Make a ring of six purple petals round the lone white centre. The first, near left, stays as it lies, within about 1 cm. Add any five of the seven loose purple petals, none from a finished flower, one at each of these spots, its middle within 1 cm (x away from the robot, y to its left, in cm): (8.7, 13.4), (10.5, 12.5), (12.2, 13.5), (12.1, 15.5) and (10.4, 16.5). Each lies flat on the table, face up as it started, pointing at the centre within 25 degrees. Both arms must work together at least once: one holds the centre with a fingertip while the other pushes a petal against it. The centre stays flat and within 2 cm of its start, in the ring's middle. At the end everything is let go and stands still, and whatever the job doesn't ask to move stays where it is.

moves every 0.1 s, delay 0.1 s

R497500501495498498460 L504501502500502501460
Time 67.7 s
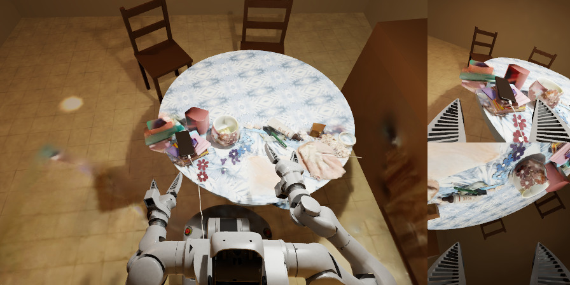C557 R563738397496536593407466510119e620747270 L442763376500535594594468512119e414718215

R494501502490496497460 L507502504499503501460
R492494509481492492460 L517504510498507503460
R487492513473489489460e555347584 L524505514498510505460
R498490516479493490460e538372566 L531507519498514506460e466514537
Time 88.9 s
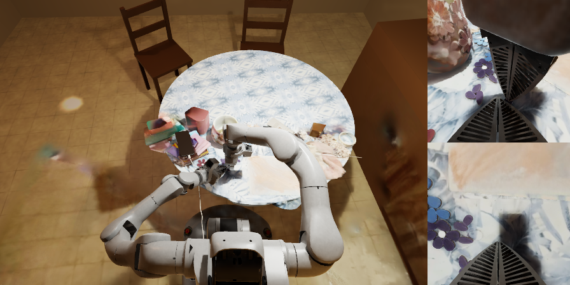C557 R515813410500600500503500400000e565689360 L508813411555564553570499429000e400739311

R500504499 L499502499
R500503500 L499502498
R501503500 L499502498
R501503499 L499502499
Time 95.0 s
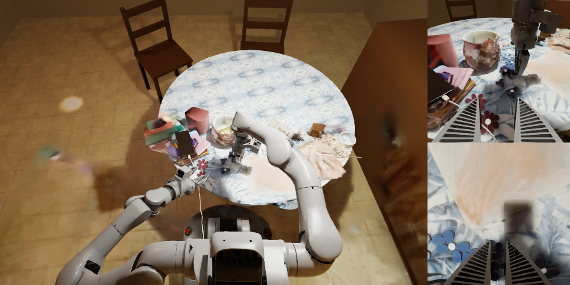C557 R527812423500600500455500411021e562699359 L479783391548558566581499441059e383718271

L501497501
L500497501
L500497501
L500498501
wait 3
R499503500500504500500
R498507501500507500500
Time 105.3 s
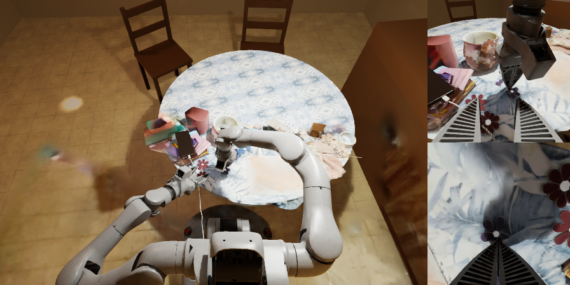C557 R508814416504599514405499532000e570696359 L479782391548558566581499441059e383718271

R507502501
R507502501
R507502501
R507502501
R506502501
R506502501
R507502502
R507502502
R506502501
R506502501
R506502502
R506501502
R506501501
R506501501
R506501501
R505500502
R505500502
R505496502
R505493502
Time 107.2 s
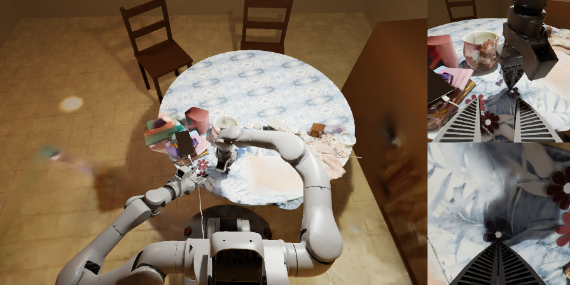C557 R509813416505599514405500531000e571695359 L479782391548558566581499441059e383718271

R501488503501499500500
R499486504501497501500
R492489511501485501523
R485493519501474500523
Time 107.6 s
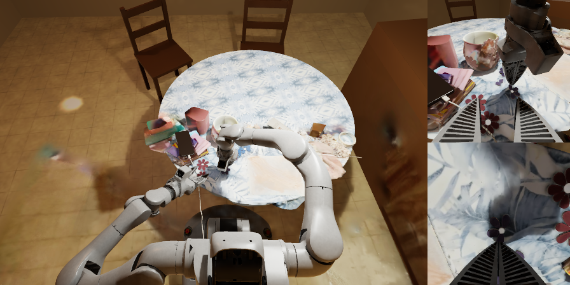C557 R509810418503599515402500522006e569694359 L479782391548558566581499441059e383718271

R481499521501468500517
R479505518501466501500
R485508511500475500500
R491510504499485500500e475524494
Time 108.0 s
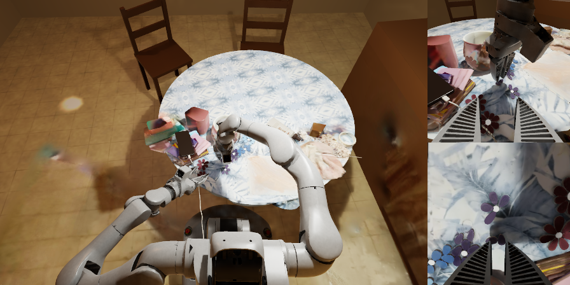C557 R503809426497598518401500483022e562698359 L479782391548558566581499441059e383718271

R494507501499493500500e486516496
R495505496
R497501498
R497501498
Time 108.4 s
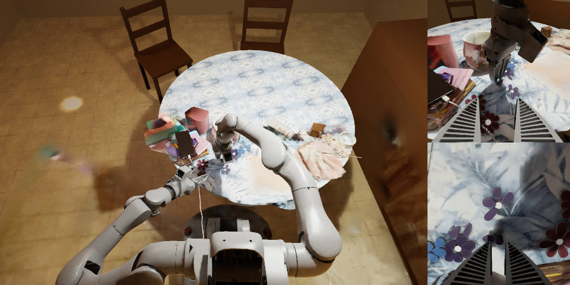C557 R502811427496598517404501473022e556703358 L479782391548558566581499441059e383718271

R498501498
R498500498
hold
hold
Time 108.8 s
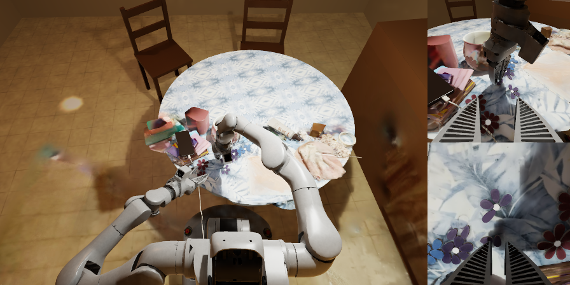C557 R501812426496599516404500473022e556703358 L479782391548558566581499441059e383718271

hold
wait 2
R500501503501498500477
R499503504501497500477
R501503504500498499495
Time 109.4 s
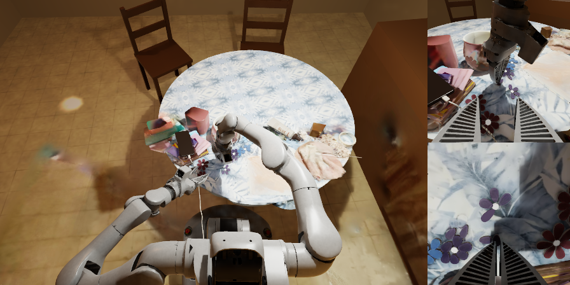C557 R501812427494598517404499472000e555704358 L479782391548558566581499441059e383718271

R501504500499498499500
R501506498e498506499
R501506498e502504500
R499505498e503504500
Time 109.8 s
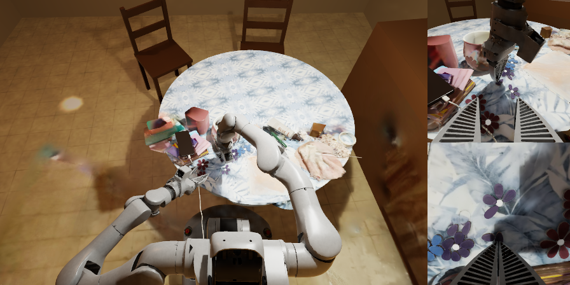C557 R501813428495598517404500470000e553706357 L479782391548558566581499441059e383718271

R499504497e504504500
R499503497e504504500
R500503498e505504500
R501502495500498500500e513498503
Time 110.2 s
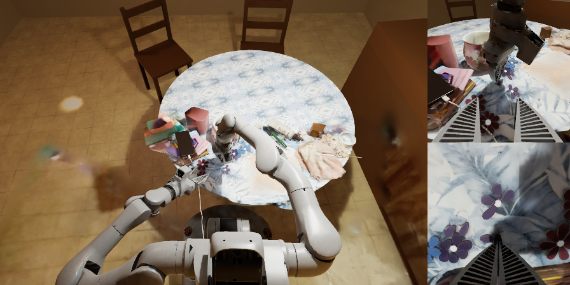C557 R501813428495599516404500470000e553706357 L479782391548558566581499441059e383718271

R501502491500496500500e520493506
R503502489500495500500
R504502490500495499500
R504502489499495499500
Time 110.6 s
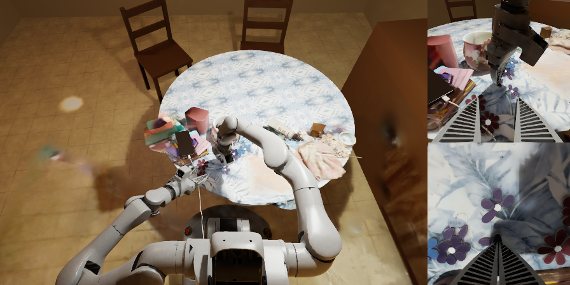C557 R501814425493598517406499465000e559703358 L479782391548558566581499441059e383718271

R503502489499494499500
R503502489500494499500
R503502490500495500500
R503502490499495500500
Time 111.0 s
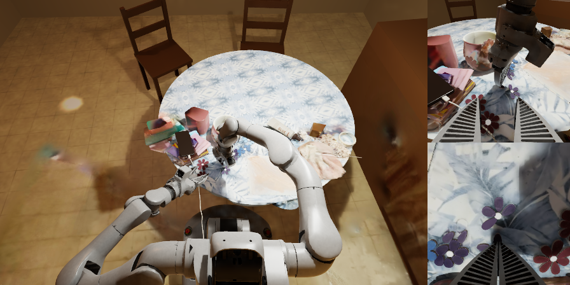C557 R501814422492598516409499459000e562700359 L479782391548558566581499441059e383718271

R504502490499495499500
R504502489500494499500
R504502490500494499500
R504502491500495499500
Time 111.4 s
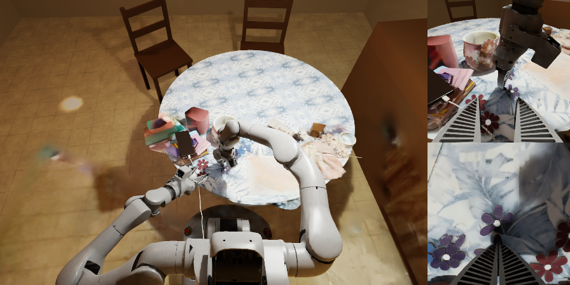C557 R501814418491598516412499453000e566698359 L479782391548558566581499441059e383718271

R505502491500495499500
R504501494499497499500
R504501497
R503501499
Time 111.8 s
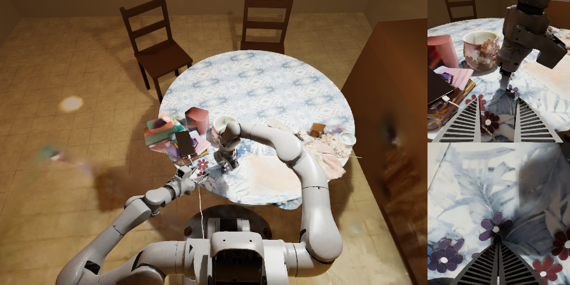C557 R502813416490598515414499449000e567697359 L479782391548558566581499441059e383718271

R501501499
hold
R501500499
R501497499
R501493500
R501488500500501500500
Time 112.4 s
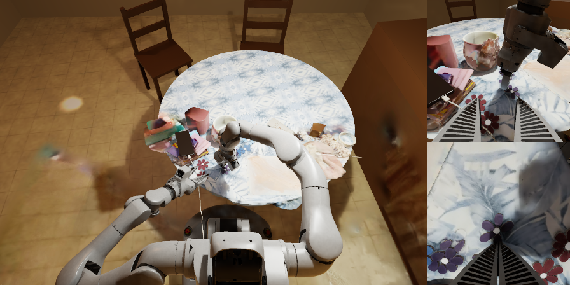C557 R503813416491599514414500449000e567696359 L479782391548558566581499441059e383718271

R500485501500503500500e505497500
R499486504500514500523e501504500
R499491504498525500523
R500496507497534500516
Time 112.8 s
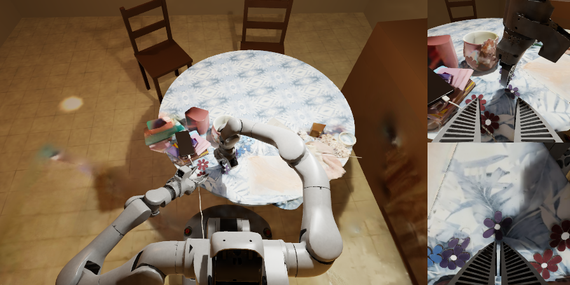C557 R504808416495599514406500466020e567697359 L479782391548558566581499441059e383718271

R499496510497540500500
R499498510496543500500
R499500509496543500500e486520497
R499503508496543501500
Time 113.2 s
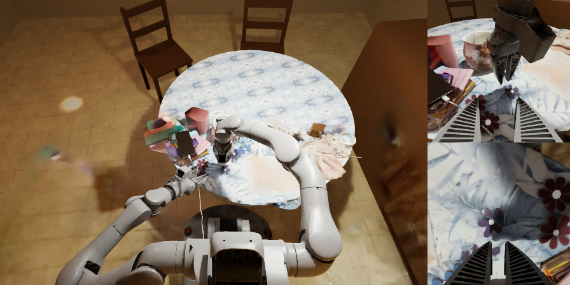C557 R504807420502599510402500518021e564701359 L479782391548558566581499441059e383718271

R500506505496543502500
R500506506498543502500
R499506506500543501500
R499506504498539503500
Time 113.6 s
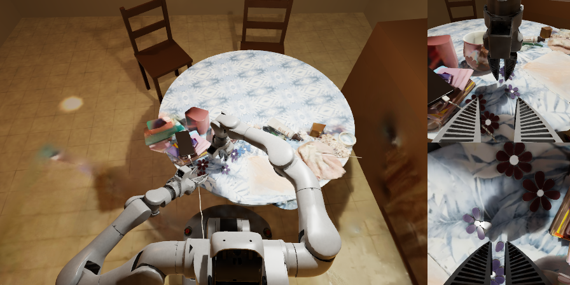C557 R506809425505600505436500577021e557708357 L479782391548558566581499441059e383718271

R498507503496534506500
R500508502497524505500
R499509499498515502500
R496505498499507501500
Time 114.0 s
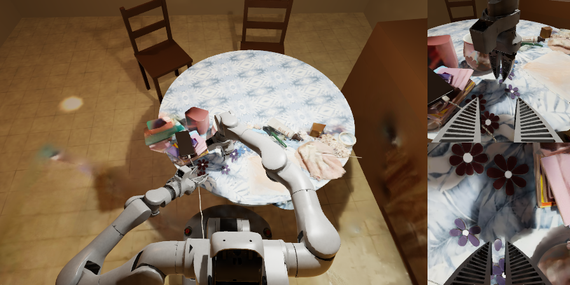C557 R507811427501600501466499594021e552712355 L479782391548558566581499441059e383718271

R495502496
R496500497
R497499498
R497499499
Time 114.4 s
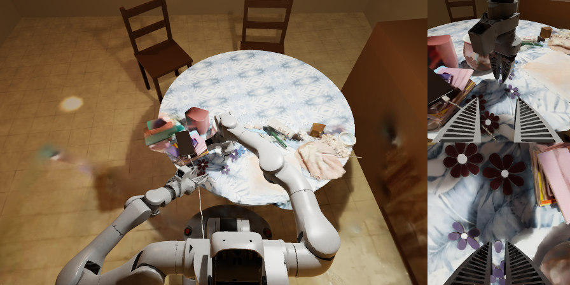C557 R507812426501600501469500595021e550714354 L479782391548558566581499441059e383718271

R497499499
R498499500
R498500499
hold
hold
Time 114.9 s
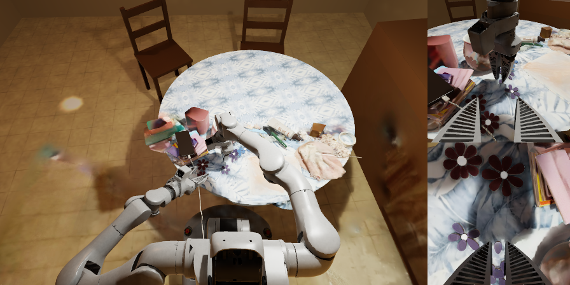C557 R506812426500600500470500595021e550714354 L479782391548558566581499441059e383718271

hold
hold
R500501501
R500502501499502501500
R499503500
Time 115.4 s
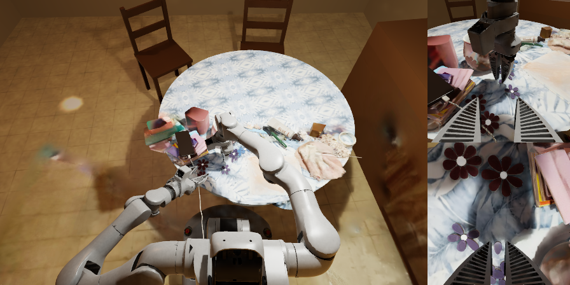C557 R506812426500600500470500596021e550714354 L479782391548558566581499441059e383718271

R500504499
R499503498
R500503499
R500503500
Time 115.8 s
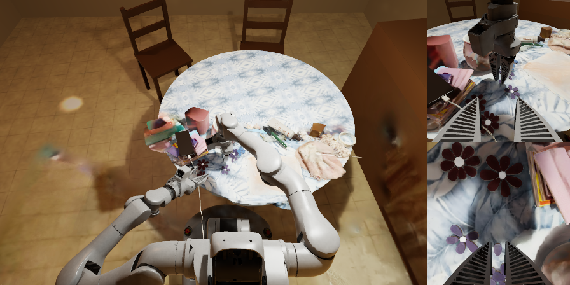C557 R506813426499600500472500596021e548715353 L479782391548558566581499441059e383718271

R501504500
R501504500e499499500
R501503501
R500500500500500500500
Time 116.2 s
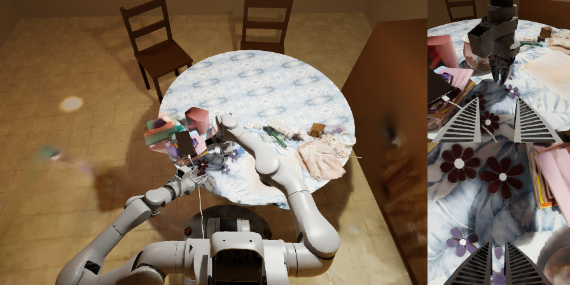C557 R505814426498600499472500596021e547716352 L479782391548558566581499441059e383718271

R500500500
R501499502
R500500501
hold
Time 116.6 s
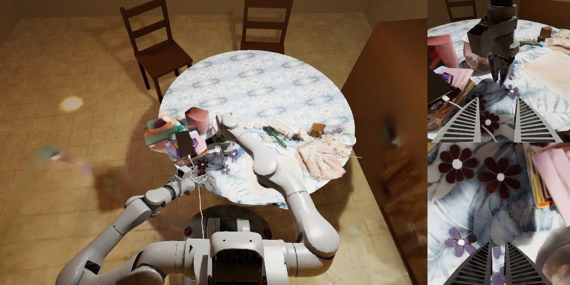C557 R505814426498600499472500596021e544717351 L479782391548558566581499441059e383718271

Re510496505
Re512496506
R502500500e512496506
Re512496506
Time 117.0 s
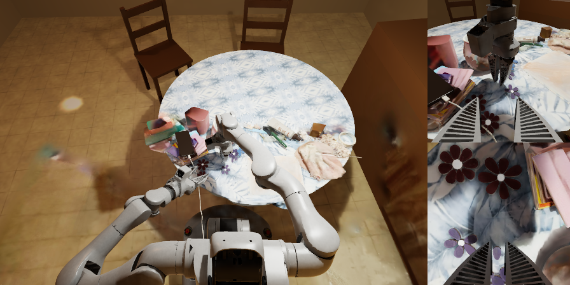C557 R505815426498600499472501596022e543717351 L479782391548558566581499441059e383718271

R501498502e512495506
R501499501e512496506
Re512496506
Re512496506
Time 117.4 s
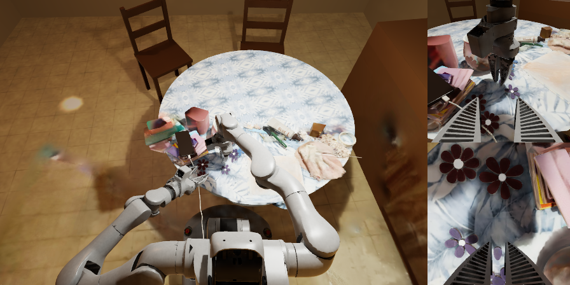C557 R505814426498600499472501596022e543717351 L479782391548558566581499441059e383718271

Re511496506
Re511496506
Re511497505
R500498501502500500500
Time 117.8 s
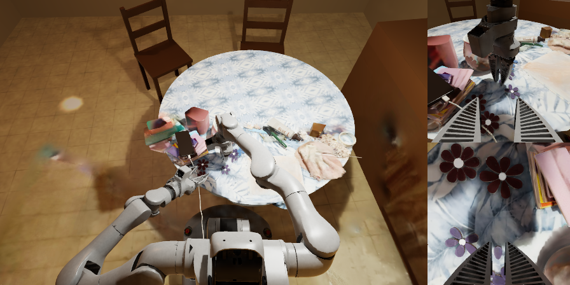C557 R505814426498600499472501596022e545717351 L479782391548558566581499441059e383718271

R501496501503500500500
R505496501503500500500e537478517
R509496502503500500500
R506496503504500500500
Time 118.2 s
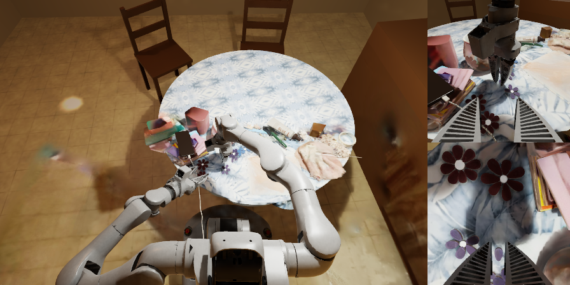C557 R504814426498600502471497596022e554711356 L479782391548558566581499441059e383718271

R505499501503501500500
R504501500
R503503500
R502503500
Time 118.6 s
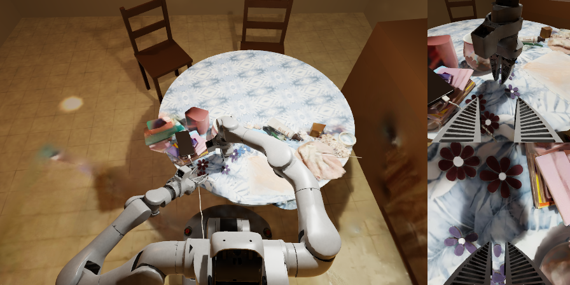C557 R505813426498600506471494596022e559708357 L479782391548558566581499441059e383718271

R502504500
R501505498
R501505498
R501504498500500499495
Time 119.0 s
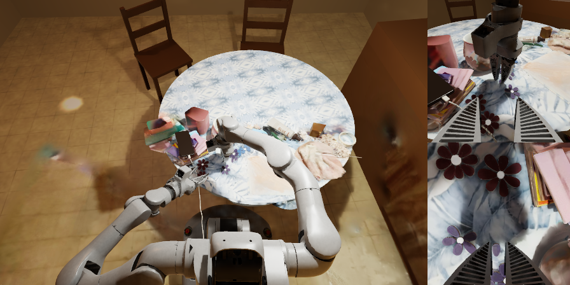C557 R506814427498600506472494596022e558708357 L479782391548558566581499441059e383718271

R501503498500500499495
R501503498499500500494
R502503498499500500494
R501502498500500500494
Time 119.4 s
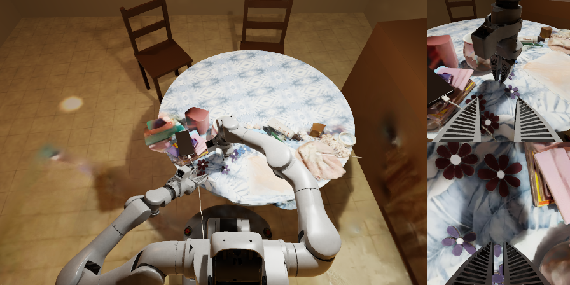C557 R506814427498600506472494596012e558709357 L479782391548558566581499441059e383718271

R501501499500500500495
R501500500500500500495
R501500500500500500495
R500500500500500500495
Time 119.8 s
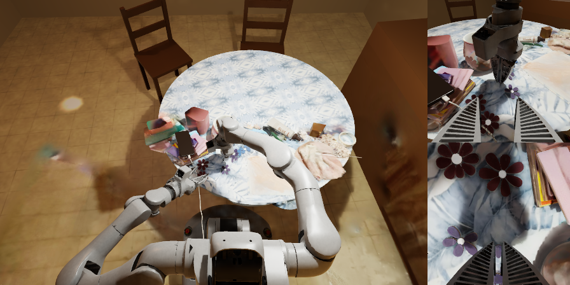C557 R506815426498600506471494596010e559709357 L479782391548558566581499441059e383718271

R500500500500500500507
R500496500
R500492500
R500488499500501500500
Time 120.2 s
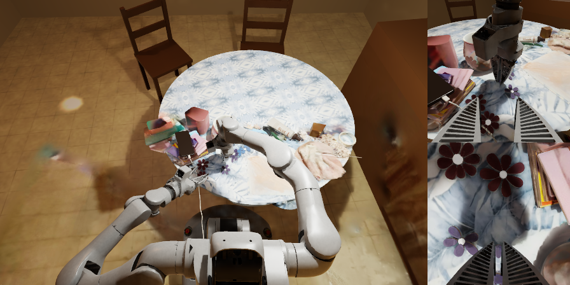C557 R506814426498600506471494596010e559708357 L479782391548558566581499441059e383718271

R499486498499502500500
R493488487499508500500
R487492477499514500500e497487502
R486497471498516500500
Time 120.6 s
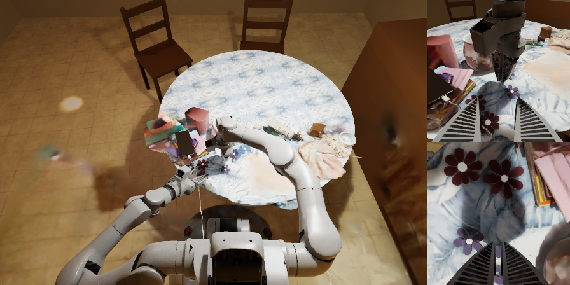C557 R504810420499600503482496598010e559705358 L479782391548558566581499441059e383718271

R488500472499516499500
R488503477498512500500
R492507483497508500500
R494505492498504501500
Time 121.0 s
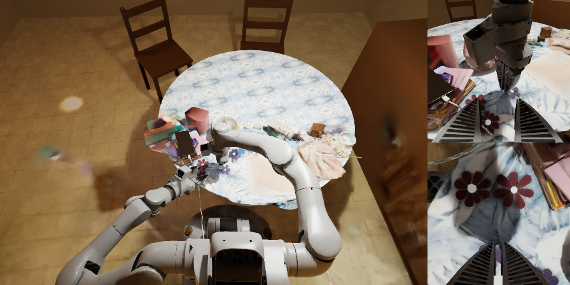C557 R501812412500600501500499600010e557704358 L479782391548558566581499441059e383718271

R495502496
R496500499
R496499499
R496499499
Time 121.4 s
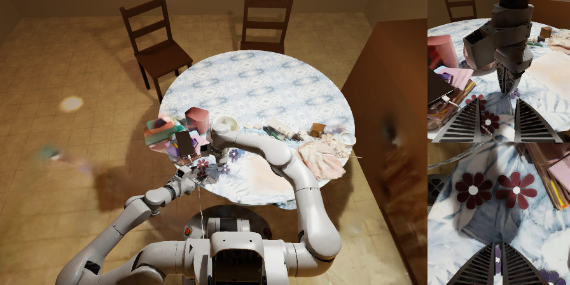C557 R501812411500600500501500600010e556705357 L479782391548558566581499441059e383718271

R497500499
hold
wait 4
R500503499500501500500
R500505499500503499500
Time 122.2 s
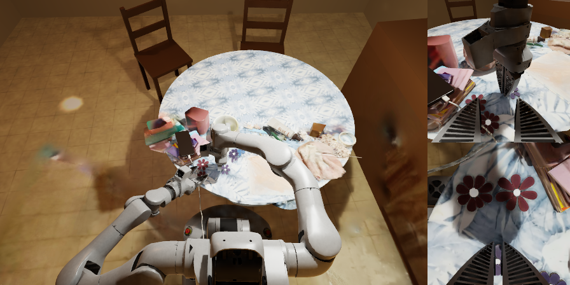C557 R500812411499600500501500600010e556706357 L479782391548558566581499441059e383718271

R501506499
R501505499
R502504500
R502503501
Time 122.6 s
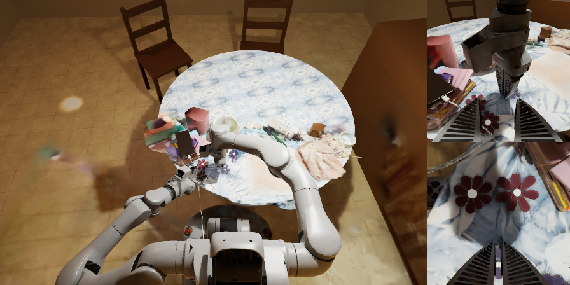C557 R500814411500600500503500600010e555707357 L479782391548558566581499441059e383718271

R501502501500500500514
R501501500500500500506
hold
R502500500
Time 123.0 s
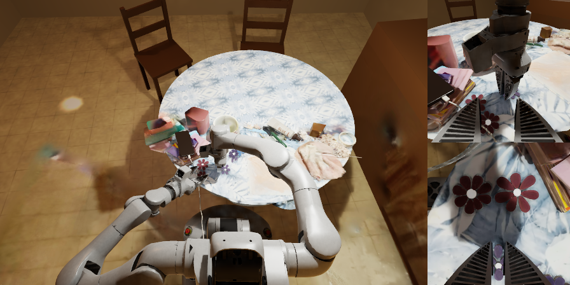C557 R499815411500600500503500600017e555708357 L479782391548558566581499441059e383718271

hold
hold
hold
R501496501
R500491501
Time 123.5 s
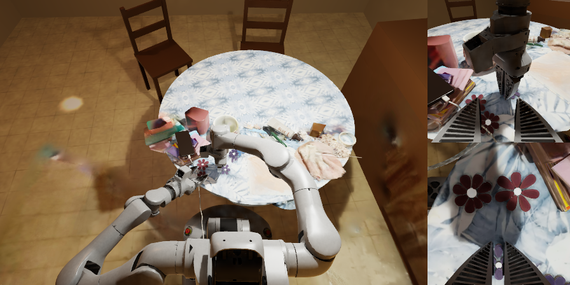C557 R500815411500600500503500600016e555707357 L479782391548558566581499441059e383718271

R502483499
R504477497
R512467495500500500540
R518460492501500500540
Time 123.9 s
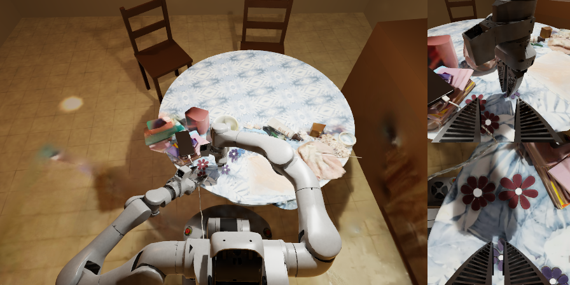C557 R501807408500600499503501600034e560701358 L479782391548558566581499441059e383718271

R522463493501500500540
R524470493501501500528
R516480496501501500516
R510487498501500500505
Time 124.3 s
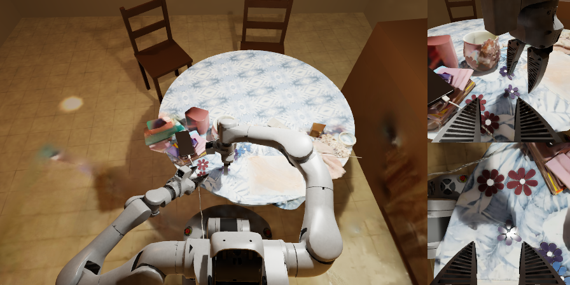C557 R509795405500600500503500600078e569693360 L479782391548558566581499441059e383718271

R504494499
R501497501
R500498501
R500498501
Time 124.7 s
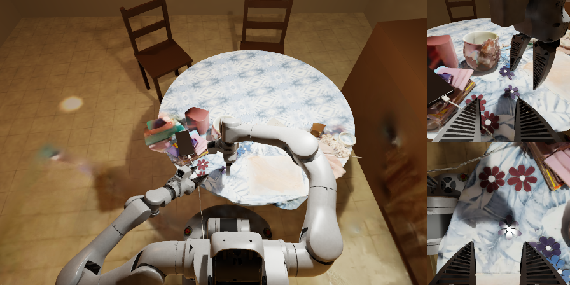C557 R510794404500600500503500600079e572692360 L479782391548558566581499441059e383718271

R500498501
hold
hold
hold
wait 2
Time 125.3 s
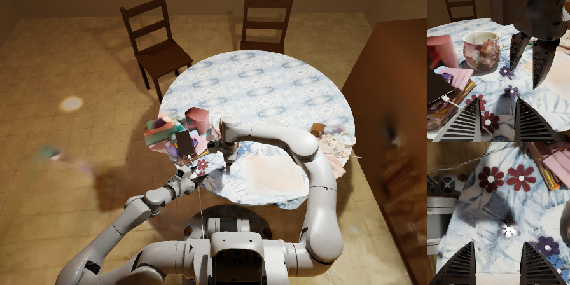C557 R510794404500600501503499600079e572691360 L479782391548558566581499441059e383718271

hold
hold
hold
hold
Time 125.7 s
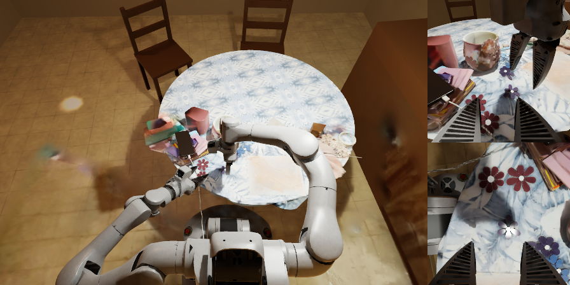C557 R510794404500600501503499600079e572691360 L479782391548558566581499441059e383718271

hold
hold
hold
hold
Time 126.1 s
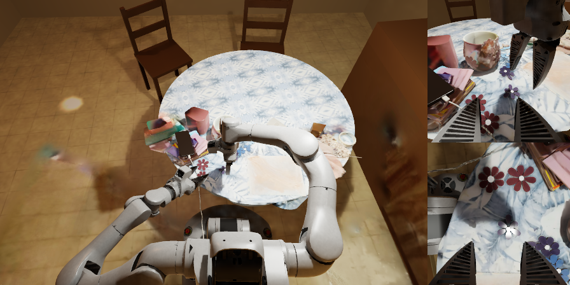C557 R510794404500600501503499600079e572691360 L479782391548558566581499441059e383718271

done
